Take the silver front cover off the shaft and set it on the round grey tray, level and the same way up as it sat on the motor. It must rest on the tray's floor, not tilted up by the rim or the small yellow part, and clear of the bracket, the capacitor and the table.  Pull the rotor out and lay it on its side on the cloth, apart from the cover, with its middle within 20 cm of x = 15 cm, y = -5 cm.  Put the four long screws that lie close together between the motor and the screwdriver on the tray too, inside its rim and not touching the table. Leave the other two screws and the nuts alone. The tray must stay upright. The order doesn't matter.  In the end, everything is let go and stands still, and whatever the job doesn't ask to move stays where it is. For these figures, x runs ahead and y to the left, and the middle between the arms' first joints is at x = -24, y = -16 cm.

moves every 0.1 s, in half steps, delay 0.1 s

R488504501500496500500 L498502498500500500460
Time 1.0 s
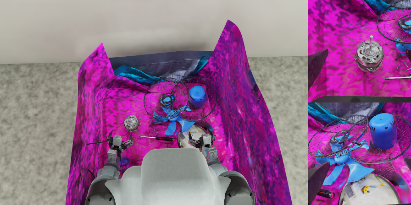C572 R557835322485557581598501518102e589760178 L452833321511556582599502486101e434761173

R476508505498492498500 L498504496500500500460
R454514510498484498500 L494510490500502500460
R435518515498476498500e538528542 L493516484500502500467e470484499
R452516510498482498500e534520536 L493516486500500500479e468486501
R452514510498482498500 L497516484498502500489
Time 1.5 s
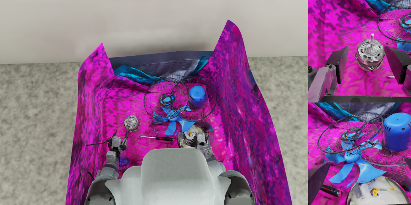C572 R547838324476558578596500529102e593764184 L451834320511555583599502485047e431760173

R437520511496478498500 L495518482
R431520517496476496500 L491520480500502498500
R431522515496476496500 L491520480
R431520515498474498500 L489522479
R433522515498476498500 L491520480500502500500
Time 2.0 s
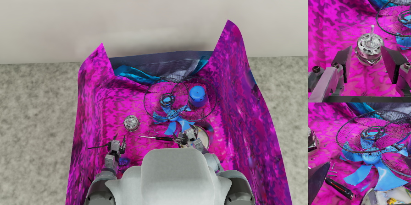C572 R531843327462561570588499548102e597772195 L450838316513555583599501484040e429757172

R433522515496476496500 L489520479e484488497
R429522515496474496500 L489522477498502500500
R433520517498476496500 L491520480
R435522515498476496500 L495514486
R431522513496474498500 L496506494
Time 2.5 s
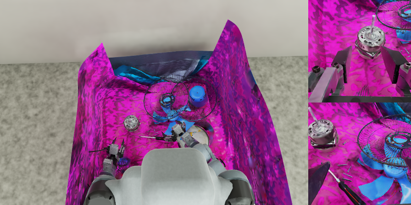C572 R511848330449564557573498568102e598782212 L448843311514555582598500483040e427755171

R433522515496476498500
R435524517498476496500
R431524515498476496500
R433522517496476496500
R433522515496476496500
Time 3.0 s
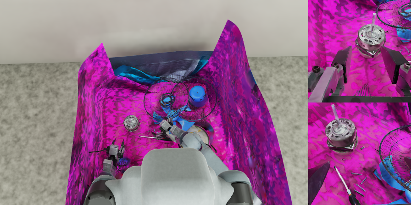C572 R493854333439567542556500583102e595788230 L448843311514555582598500483040e426755171

R435522517498476496500
R439522513498478496500
R463516512498486498500
R472514509498488498500
R470514507498488498500
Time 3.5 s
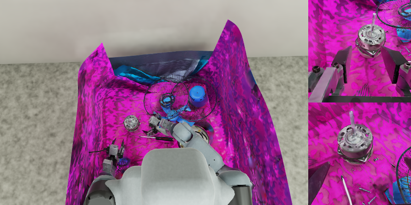C572 R481857336435569531543500590102e591792245 L448843311514555582598500483040e426755171

R468508509500488498500
R476510507500490498500
R480508507500492498500
R484506505
R486506505500496500500
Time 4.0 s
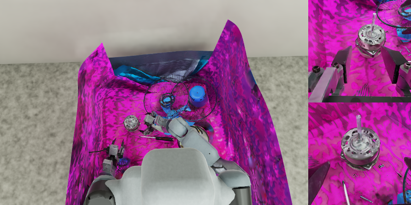C572 R475859337433570525535500594102e587792253 L448843311514555582598500483040e426755171

R486506503498494500500e499496528
R486506503498494498500e501496532
R490504506
R496506502
hold
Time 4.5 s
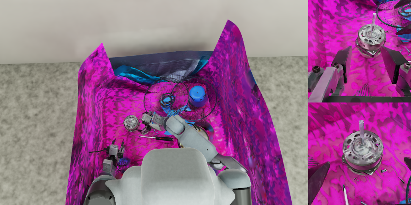C572 R471860338433571522531501595102e586792258 L448843311514555582598500483040e426755171

hold
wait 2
R482524505
R465546510
R462554508
R482540507
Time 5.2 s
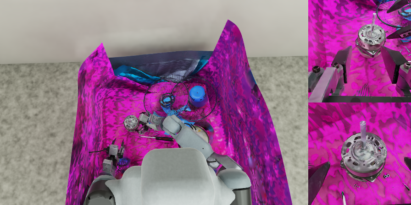C572 R465867339432570522531501595102e581793261 L448843311514555582598500483040e426755171

R486532505e489498524
R484530507e489496528
R482530505
R486524503
R490520502
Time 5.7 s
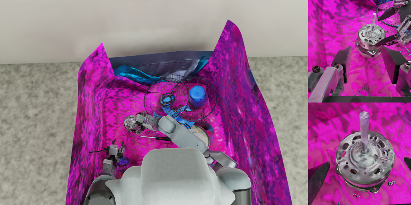C572 R461873340433571522531501595102e576793265 L448843311514555582598500483040e426755171

R492516504
R492514504e501494522
R494512504e503492526
R496514504
R496514502
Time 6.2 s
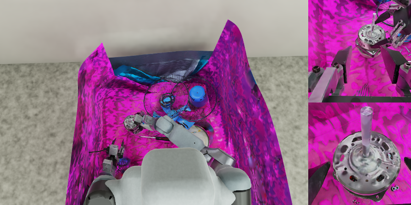C572 R459877341433571522532501595102e574792268 L448843311514555582598500483040e426754171

R496506500
hold
hold
hold
R500500500502498500460
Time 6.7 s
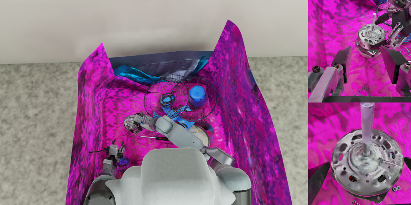C572 R458878341433571521531501595102e573792269 L448843311514555582598500483040e426754171

R500500500502498500460
R502502502500500500460
R502502502500500500460
R502502502500500500460
R502502500500500500460
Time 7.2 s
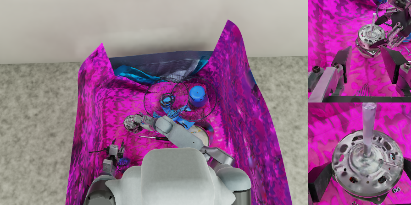C572 R458878341432570521531501595089e574792269 L448843311514555582598500483040e426754171

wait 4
R502500502
R502498502
R500494502
R500490502
R500484502e515492517
R498480502e519490521
R496472504
R496466504
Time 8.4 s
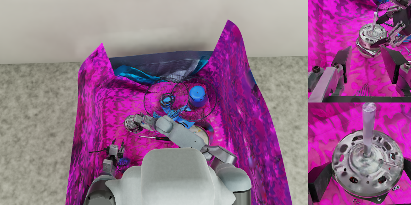C572 R459876341433571521531501595089e576791271 L448843311514555582598500483040e426754171

R494460504
R494456504
R494458504
R496458504e519490517
R496458504e519488521
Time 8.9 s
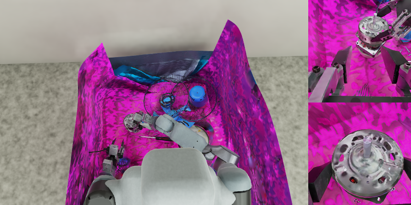C572 R459868341433571521531501595089e579790271 L448843311514555582598500483040e426754171

R498460502
R494462498
R494460500
R496448504
R498436504e521486521
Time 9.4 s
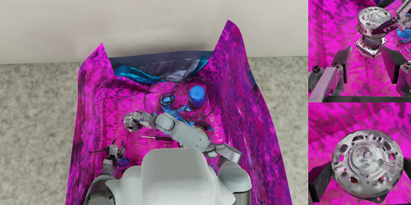C572 R459860341433571521531501595089e583789274 L448843311514555582598500483040e426754171

R496418504e523482525
R494406502
R490434500
R492470502
R500496500
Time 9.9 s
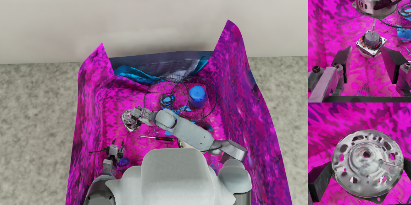C572 R458845341432570521531500595089e587786277 L448843311514555582598500483040e426754171

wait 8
R514500497500502500490
R526500493500504500490
R549502484498508500490
R561500477498510500490
R553500480500508500490e553486476
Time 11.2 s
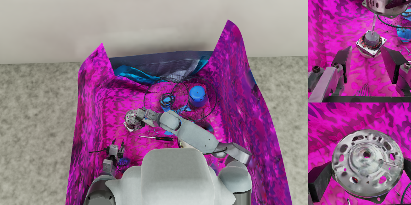C572 R466844340434571524535501594089e592785273 L448843311514555582598500483040e426755171

R549502478500508500490e553482478 L500504504502502500500
R557506479502508500490 L502506506
R563510473500508502490 L504508508
R541506482 L506504506
R539508484500506500490 L506508510502502498500
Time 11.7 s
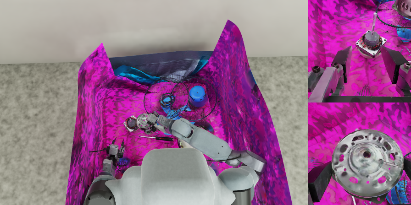C572 R482847335436571529542501591089e607781264 L448844312515554583598500482040e426756173

R551512482500510500490 L507514516504502498500
R567522475500512500490e553468468 L509518520506502498500
R541512484500506502490e540472490 L509514512
R541514482500504500490 L509518516504502498500
R549514478500508502490 L513522525506504498500
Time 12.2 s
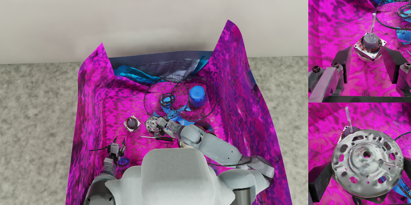C572 R494849331438570535549500587089e616776257 L450847315518551584598500480040e426761176

R567524475498510500490 L513528529506504498500
R541514482500506500490 L509520516
R543512486500508500490 L509518518504502498500
R553514480500510500490e533468477 L515522525506502498500
R569524477500510498490e537462474 L515528529506504498500
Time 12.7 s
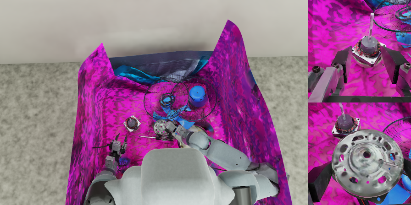C572 R509854327442571540557500582089e624770249 L452853321520546586597500477040e427767181

R539516480 L511520517
R539516480498506500490 L509520518504502498500
R555516484500510502490 L515522525506502498500
R571524477500512500490 L515528529506504498500
R547518482500508498490 L511518519
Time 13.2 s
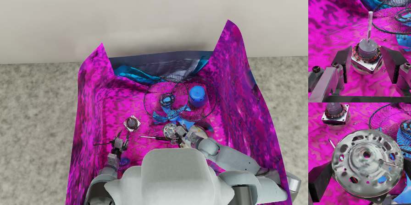C572 R521857323444570544562501579089e630763244 L454858326523542588597500475040e428773186

R545518482498506500490 L509520518504502500500
R555518482500508502490 L515522523506502498500
R573528477500510498490 L517528527506504496500e498528538
R547520482498508498490 L511520519e491516530
R545520484498508498490 L504510508
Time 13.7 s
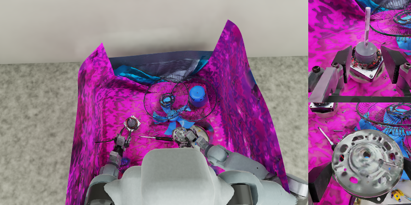C572 R534862319447570548568501574089e635756239 L457863331526538589596500472040e429778193

R555520482500510500490
R571530475500510500490
R547522482500506500490
R547528484498508498490
R553532484500510500490
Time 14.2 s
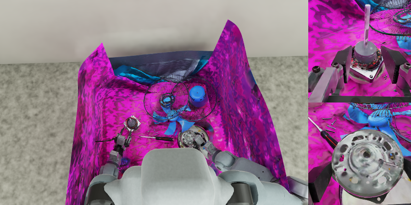C572 R546866315451570551573501569089e637751236 L457864332526538589596500472040e428779194

R567542477498510498490
R545530484498506498490e499498480
R535536490500506498490e491512480
R535550490500508500490
R543560482498506498490
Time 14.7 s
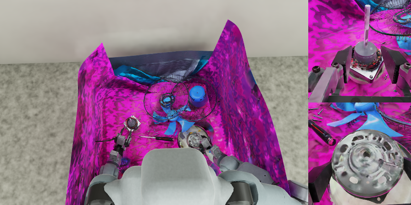C572 R558875313455570555578501562089e636752233 L457863332526538589596500472040e428778194

R529540487
R514534491 Le490498504
R504534494500502500490 Le488498503
R506536494
R506530496
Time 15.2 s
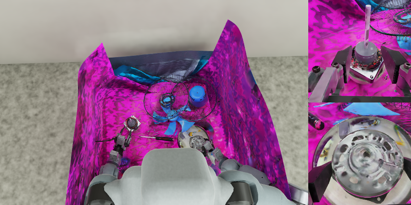C572 R562884311457571556580501561089e633757231 L457863332526538589596500472040e427778195

R506524498
R502520498
R502516498
R502516498
R502516498
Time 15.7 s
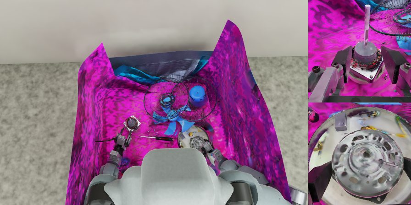C572 R563889311457571556580500560089e631760231 L457863332526538589596500472040e427778195

R500516498
R500510498
R500504498
hold
hold
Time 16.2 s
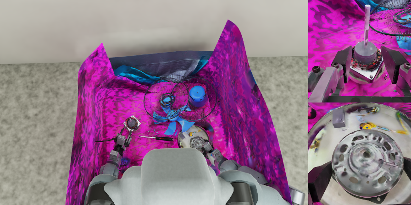C572 R563891311457571556580500560089e630762231 L457863332526538589596500472040e427778195

hold
R500502498500500500514 L507512518500500500490
R500502498500500500513 L511522533500500500490
R500502498500500500511 L512522537500500500493
L509516518
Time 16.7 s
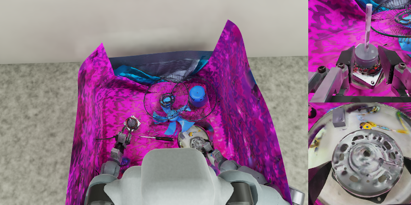C572 R564891310457571556580500560099e630762231 L458866336526537589596500472031e428781198

L509516514
L509516514
L509514518
L507512512
L508512510e493506518
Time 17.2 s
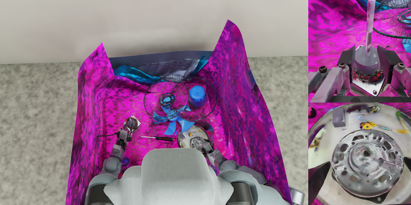C572 R564891310457571556580500560101e630762231 L460869341526538589596500472031e429784203

L508512510e491506518
L505508512
L506508510
L504506506
L504502502
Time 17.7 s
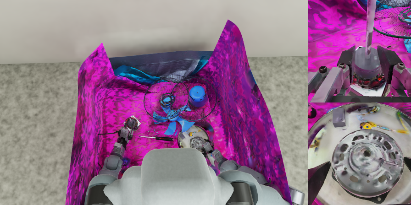C572 R564891310457571556580500561101e630762231 L461871344526538589596500472031e429786207

hold
hold
L502500500500500500469
L502500500500500500469
L502500500500500500480
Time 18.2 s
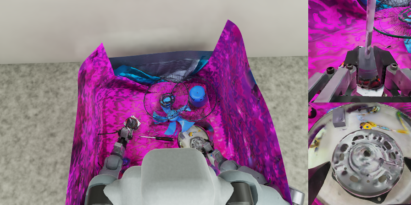C572 R564891310457571556580500561101e630761231 L461871344526538589596500472007e429786207

L502500500500500500493
L502500500500500500493
L500500500500500500493
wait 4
R500486500 L500496500
R500474500 L500492500
R498458502494500498500 L500484500
R494446504490500496500 L500474500
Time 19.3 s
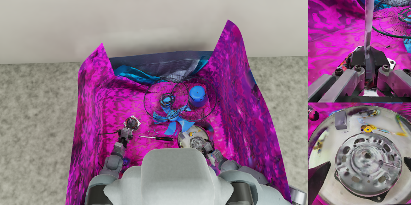C572 R564888310457572555580501561101e632759232 L461871344526539589596500472007e429785206

R486442509484500491500 L500462502
R478450505479500487500 L500454502
R471454513475498485500 L500436504
R473460515475498485500 L498426504
R481470519486498489500 L498440506
